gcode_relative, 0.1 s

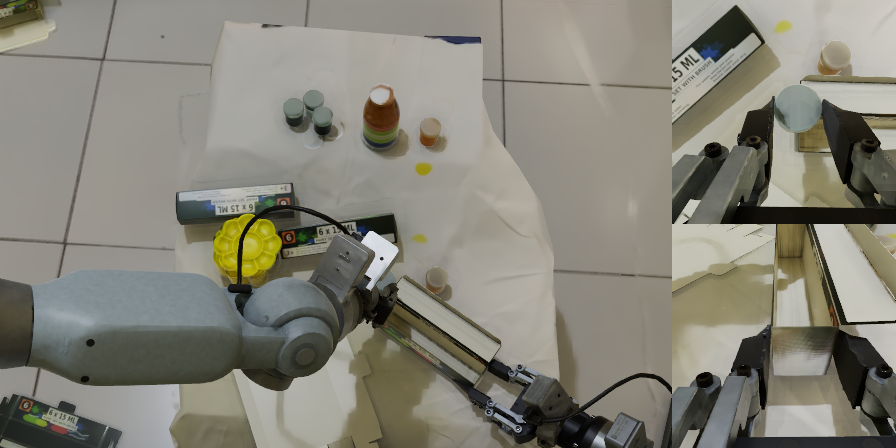R 433 -180 -26, 52 79 -33, 83 -55 -1, 36. L 525 -58 57, 49 -33 -81, -55 -84 1, 30. Camera 125 -22 1113, 41 3 -91, 7 -100 0

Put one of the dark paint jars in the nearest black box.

T1 G91 G1 X0.0 Y0.0 Z0.0 A0.0 B0.0 C0.0 S32.6
T2 G91 G1 X-3.2 Y-2.3 Z-1.9 A0.0 B0.0 C0.0 S14.7
